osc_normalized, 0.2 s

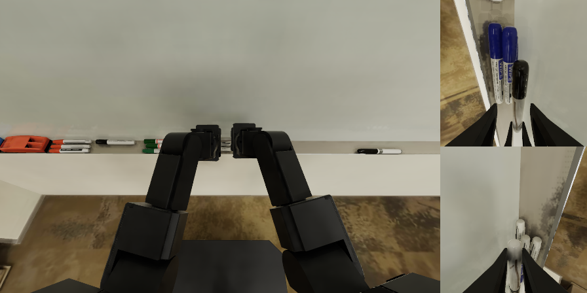R 561 -30 67, 55 17 -82, -83 0 -56, 17. L 546 47 78, 54 -18 -82, 84 0 55, 39. Base. Camera 218 26 622, 50 0 -87, 0 -100 0

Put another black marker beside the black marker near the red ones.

[-0.001, 0.002, 0.000, 0.003, 0.001, 0.004, 0.95, 0.001, 0.002, -0.001, 0.000, 0.000, 0.000, 0.24, 0.000, 0.000, 0.000]
